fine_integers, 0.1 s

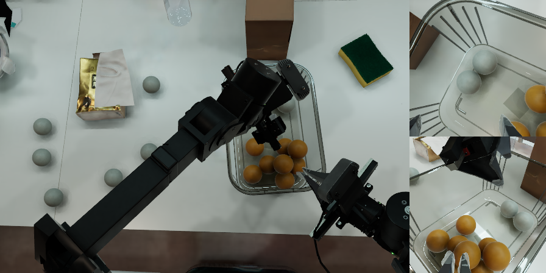R 268 -113 135, 60 71 -37, 77 -64 2, 6. L 405 -33 139, 44 -33 -84, -82 -53 -22, 57. Camera 150 9 845, 25 9 -96, 3 -100 -8
26794,-11327,13486,-20494,-9838,-14115,575,40537,-3287,13893,25470,-14903,8793,5698

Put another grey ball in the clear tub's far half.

26226,-11812,11543,-21149,-9798,-13294,582,38543,2678,16170,26026,-14131,7560,5830
